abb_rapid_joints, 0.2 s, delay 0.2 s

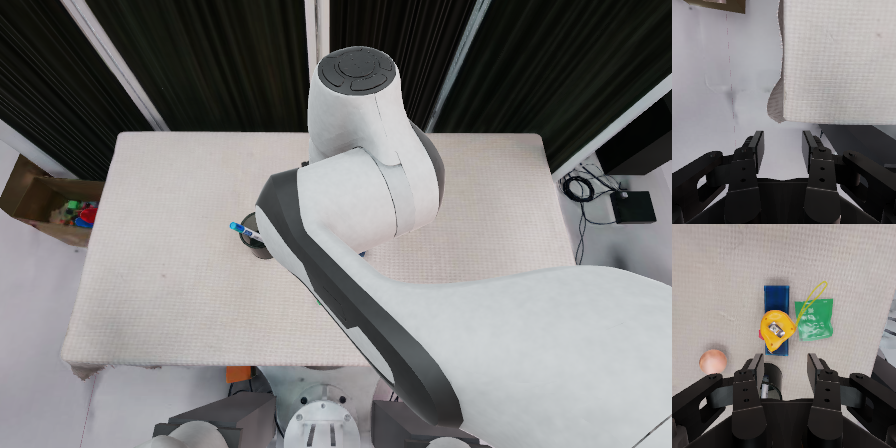R joints 26 -5 3 -130 3 126 63, 437 4 266, -1 3 -100, -99 -17 0, 40. L joints 39 -22 18 -150 9 129 2, 215 585 238, 0 0 -100, 7 -100 0, 35. Camera 198 1 840, 36 0 -93, 6 -100 2
T_ROB_R: MoveAbsJ [26.3,-5.3,3.1,-130.4,2.9,125.7,62.9], vmax, fine, tool0;
T_ROB_R: g_MoveTo 40.1;
T_ROB_L: MoveAbsJ [39.5,-21.9,17.9,-150.5,8.5,128.9,1.7], vmax, fine, tool0;
T_ROB_L: g_MoveTo 34.6;

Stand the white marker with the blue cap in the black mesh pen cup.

T_ROB_R: MoveAbsJ [26.2,-6.7,3.3,-131.1,0.4,124.3,65.4], vmax, fine, tool0;
T_ROB_R: g_MoveTo 40.4;
